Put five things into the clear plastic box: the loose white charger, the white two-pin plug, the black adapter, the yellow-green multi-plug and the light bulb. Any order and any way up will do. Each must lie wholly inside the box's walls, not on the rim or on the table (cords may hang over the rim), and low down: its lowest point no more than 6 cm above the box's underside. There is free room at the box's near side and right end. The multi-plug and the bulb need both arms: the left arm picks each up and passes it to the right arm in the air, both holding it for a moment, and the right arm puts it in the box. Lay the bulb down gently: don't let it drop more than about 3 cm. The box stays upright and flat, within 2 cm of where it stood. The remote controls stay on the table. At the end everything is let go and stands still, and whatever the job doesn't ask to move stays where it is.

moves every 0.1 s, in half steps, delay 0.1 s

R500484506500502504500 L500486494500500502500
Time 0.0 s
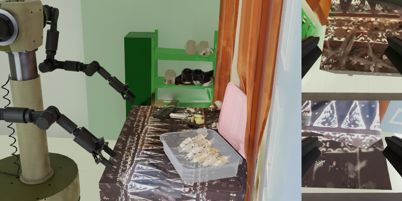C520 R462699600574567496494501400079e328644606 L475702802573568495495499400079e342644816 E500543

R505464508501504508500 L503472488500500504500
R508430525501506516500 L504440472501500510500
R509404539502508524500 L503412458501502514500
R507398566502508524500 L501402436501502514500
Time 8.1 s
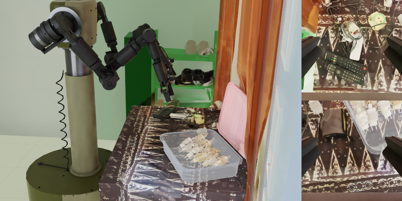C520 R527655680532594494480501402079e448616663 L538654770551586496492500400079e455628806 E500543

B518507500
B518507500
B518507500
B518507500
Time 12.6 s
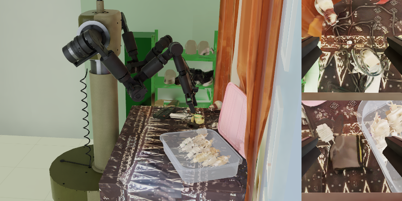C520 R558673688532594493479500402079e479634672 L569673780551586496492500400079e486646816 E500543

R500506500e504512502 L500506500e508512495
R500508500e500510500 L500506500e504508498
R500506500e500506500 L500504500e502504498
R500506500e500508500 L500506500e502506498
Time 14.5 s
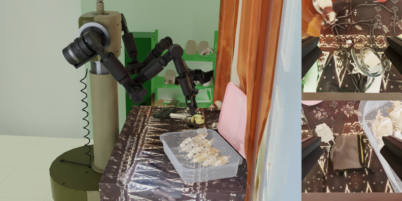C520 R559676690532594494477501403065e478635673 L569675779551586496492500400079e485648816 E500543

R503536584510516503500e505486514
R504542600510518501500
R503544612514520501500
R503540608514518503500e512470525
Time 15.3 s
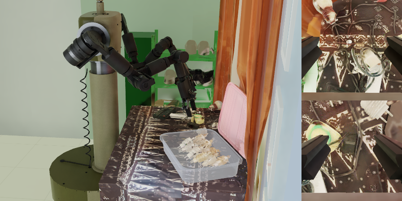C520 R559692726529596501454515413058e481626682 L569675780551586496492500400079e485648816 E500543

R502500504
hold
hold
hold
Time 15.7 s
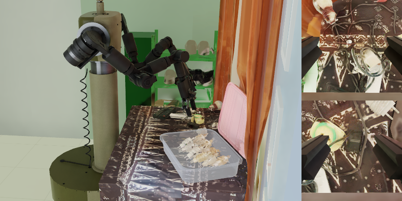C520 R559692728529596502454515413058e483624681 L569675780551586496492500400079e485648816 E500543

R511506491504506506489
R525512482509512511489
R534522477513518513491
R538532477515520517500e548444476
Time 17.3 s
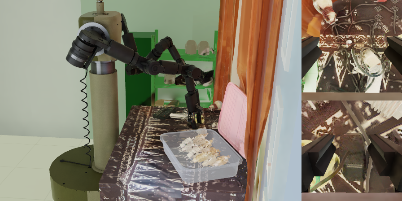C520 R567710725519598508440518422045e494608679 L569675779551586496492500400079e485648816 E500543

R500502500500500500493e505484508
R500502500498498500493e505482508
R502498500500500500487
R498500500500500502487
R500502498500500500487
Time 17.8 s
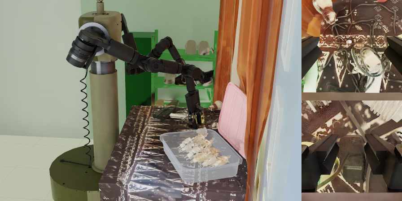C520 R567710725519598507440518422032e494606679 L569675779551586496492500400079e485648816 E500543

R500502500500500500487e498502504
R500502500500500500493
R500500500500500500493
R500500500500500500493
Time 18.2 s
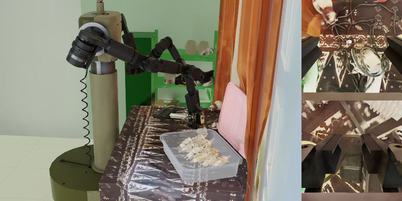C520 R567710725519598507440518422028e494606679 L569675779551586496492500400079e485648816 E500543

hold
hold
hold
R498486500
R496470500
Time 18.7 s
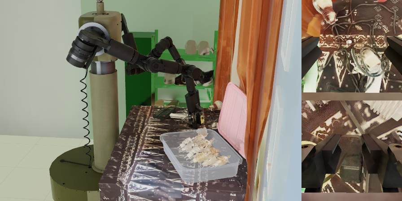C520 R567709725519598508440518422028e494607679 L569675779551586496492500400079e485648816 E500543

R492436501e498526478
R490406499e504512478
R490388501
R488378501
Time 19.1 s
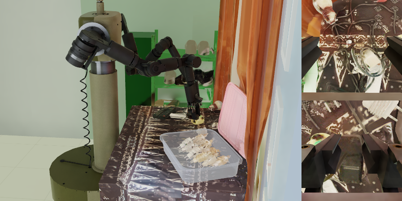C520 R565693725519598508440518422028e494611674 L569675779551586496492500400079e485648816 E500543

R490374495
R491376487
R493388456496492500490
R494400428492486501490
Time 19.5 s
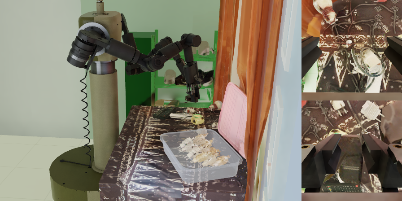C520 R563667723519598507442517421028e498605671 L569675780551586496492500400079e485648816 E500543

R498432400486476503490
R501462380482466503490
R502484369484468501490e517500408
R504498369484470501490
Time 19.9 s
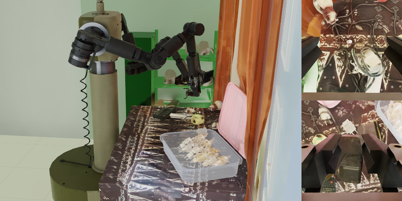C520 R562654701516599501460507409028e503601658 L569675780551586496493500400079e485648816 E500543

R504500367484470503490
R504498367484470503490
R504500367484472503490
R504500369486472503490
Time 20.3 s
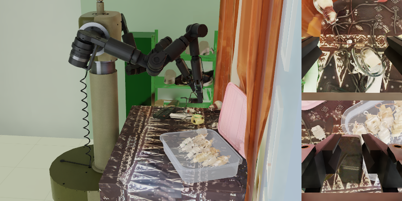C520 R563653673515599493484495401027e504602638 L569675780551586496493500400079e485648816 E500543

R504498369486470501490
R502498369484470501490
R506506369482470501490e476504426
R510512371484470501490e473506430
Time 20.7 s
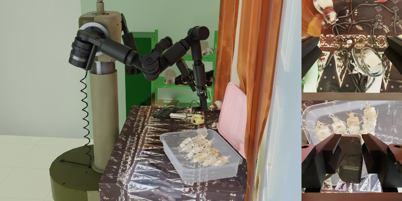C520 R564653644516598485509484402027e501601619 L569675780551586496493500400079e485648816 E500543

R519538382488478503490
R528560390492486503490
R535582413496494502490
R545598436
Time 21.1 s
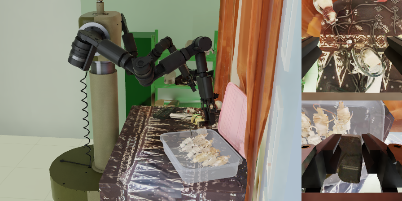C520 R568660622518597481525477406027e496603608 L569675780551586496492500400079e485648816 E500543

R542608447
R537614455
R521612466
R510610475
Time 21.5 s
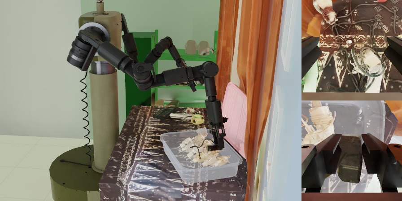C520 R578686608517596480524476406027e494609610 L569675780551586496492500400079e485648816 E500543

R505584486
R501556492
R502540494
R500534494
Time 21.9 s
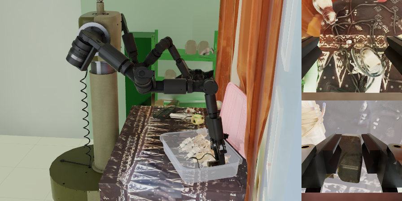C520 R579702604517596480524476406027e494613613 L569675780551586496492500400079e485648816 E500543

R502530496
R502526496
R502514498
R500504500
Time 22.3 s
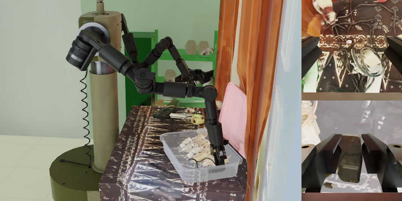C520 R579707603517596480524476406027e494614615 L569675780551586496492500400079e485648816 E500543

hold
hold
R500502500500500500515
R500502500500500500515
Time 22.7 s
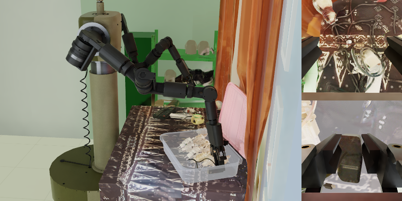C520 R579708603517597480524476406028e494614615 L569675780551586496492500400079e485648816 E500543

R500500500500500500513
hold
hold
hold
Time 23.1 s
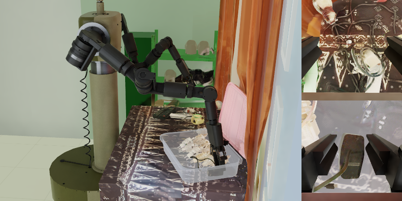C520 R579708603517596480524476406040e494614615 L569675780551586496492500400079e485648816 E500543

hold
R500484504
R498466506
R497432512
R493402519
R481402540
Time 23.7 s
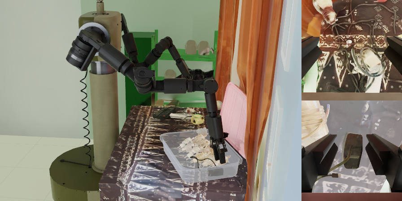C520 R579697607517597480525476406040e494613612 L569675780551586496492500400079e485648816 E500543

R464416557502500502500
R442454581508498503500
R428482600510498505500
R420494605510498505500
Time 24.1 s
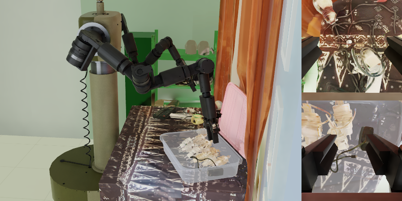C520 R570681622516597484525480405040e492612609 L569675780551586496492500400079e485648816 E500543

R422494606510498503500e485542515
R420496607510498505500e490542525
R422496606510498505500
R429498612510496505500
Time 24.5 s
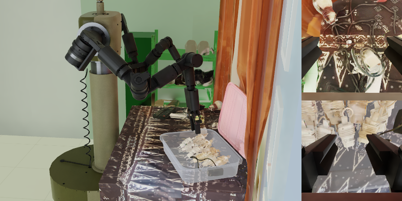C520 R552680644513599492525489404040e489620612 L569675780551586496492500400079e485648816 E500543

R433498616512498505500
R460506624512498503500
R486514629512496501500
R526522624509496489500
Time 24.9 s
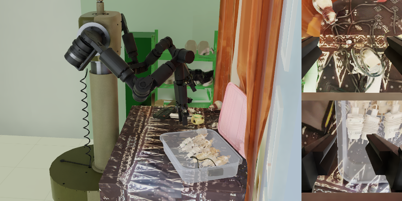C520 R541680670510599501527498404040e490625623 L569675779551586496492500400079e485648816 E500543

R555528616507496481500
R576532602507496481500
R589534591507496483500e504504578
R591534579505498484500e504498576
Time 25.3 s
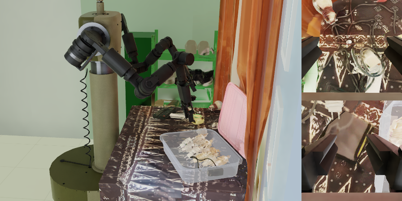C520 R552686691520598506529500404040e491628636 L569675779551586496492500400079e485648816 E500543

R584530574505500486500
R558522552503498492500
R535510531502498494500
R517504515
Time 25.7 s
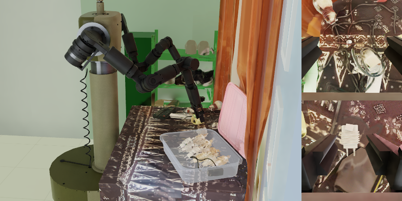C520 R569693707530595510530500405040e493626651 L569675780551586496492500400079e485648816 E500543

R504502504
hold
hold
hold
R500518502500500500518
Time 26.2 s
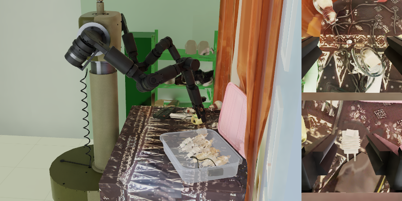C520 R571693707531595510530500405040e493625652 L569675780551586496492500400079e485648816 E500543

R500536502500498500518
R500550502500496500513
R502558504502496500500
R500552502
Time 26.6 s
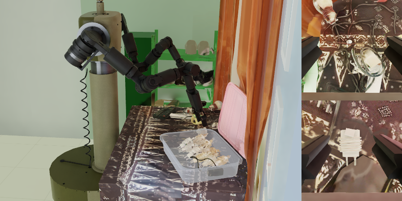C520 R572701708531594511532500405056e492627652 L569675780551586496492500400079e485648816 E500543

R498540500
R500534502
R500532502
R498516500
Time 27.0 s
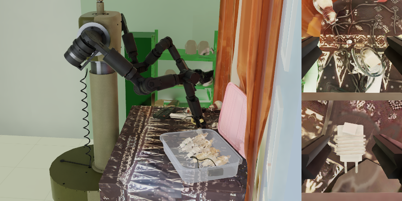C520 R572710708531594511533501405056e490629653 L569675780551586496492500400079e485648816 E500543

R498504500
hold
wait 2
R500500500500500500493
R500500500500500500493
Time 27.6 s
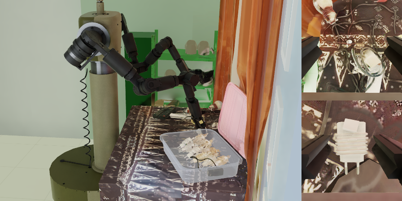C520 R571711708531594512533501405056e489630653 L569675780551586496492500400079e485648816 E500543

R500502500500500500487
R500502500500500500487
R500500500500500500487
R500500500500500500487
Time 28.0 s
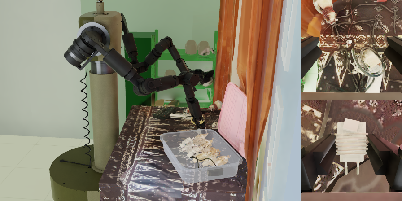C520 R571711708531594512533501405039e489630653 L569675780551586496492500400079e485648816 E500543

R500502500500500500493
R500500500500500500493
R500500500500500500493
hold
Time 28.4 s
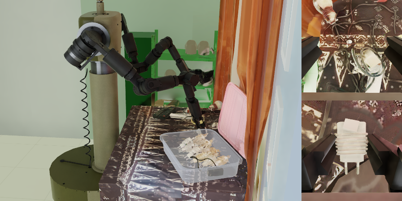C520 R571711708531594512533501405039e490630653 L569675780551586496492500400079e485648816 E500543

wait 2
R500486500
R500470500
R502436500 Le522494528
R502408500 Le529492538
R497400488
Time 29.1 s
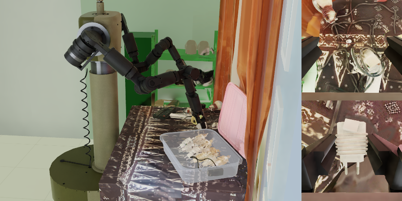C520 R571701709531594512533500406039e491628652 L569675780550586496493500400079e487647819 E500543

R492400475
R483432439 Le524492530
R473464410500502500490 Le529488538
R465488388498504502490 L499506488498496502500
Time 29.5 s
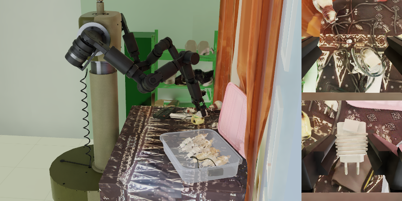C520 R569682700532594512534501406039e494625643 L569675780550586496493500400079e489647821 E500543

R463500380498504502490 L496512474496492504500
R461502379e459532409 L494522442492482505500
R461502377500504500490e453528409 L492530414488472505500e515476459
R461502379 L490534396488468507500e520466448
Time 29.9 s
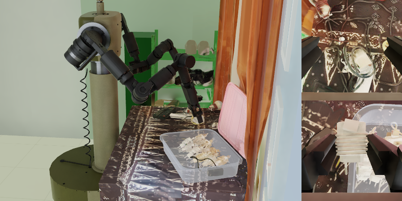C520 R561681675531594511531501405039e487630623 L568679771548588498504495400079e490644816 E500543

R461502379498504500490 L492538392488466507500
R461500379498506500490 L492534394486468505500
R461500379 L491532406488470505500
R461502377500504502490 L493520436492480505500e558438492
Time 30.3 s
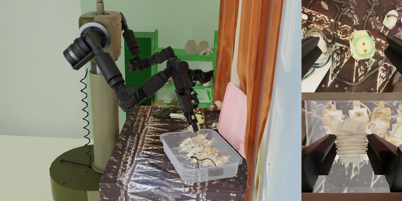C520 R552681649531594510528500404039e475631603 L566687748544590500529486405079e493636803 E500543

R461502379 L499510464496490502500
R463500388498504500490 L501506484498494500500
R466500398
R476500430 L498502504
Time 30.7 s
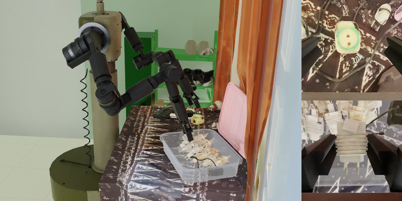C520 R544681624531595509526500403039e461626586 L566689740543590501534484407079e500628801 E500543

R485500457 L498502504
R494500480 L498504504
R498502494 L501504508
L503504510
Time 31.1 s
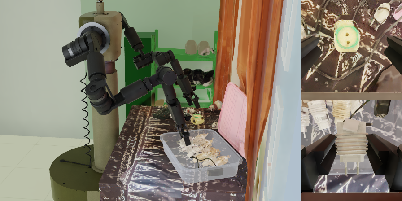C520 R541681615531595508525500403039e455623580 L565689739543591500535484408079e500628801 E500543

L502502506
L500502504
hold
hold
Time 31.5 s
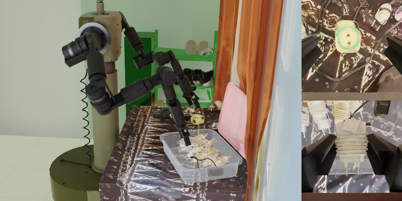C520 R541681615531595508525500403039e455623580 L565689740542591501536484408079e500627801 E500543

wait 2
R500514500
R502528500
R502556502
R500582502
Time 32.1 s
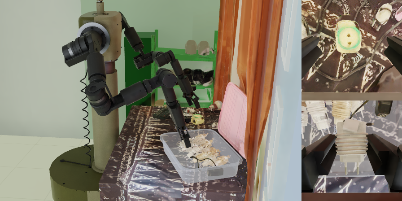C520 R541685616531595508525500403039e454625580 L565689740542591501536484408079e500627801 E500543

R498580500
R498572500502500502490
R500552502
R500536502
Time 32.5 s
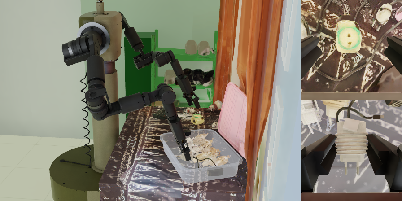C520 R542701616531595509525501403039e450631583 L565689740542591501536484408079e500627801 E500543

R500532500
R500532500
R498528500
R498524500
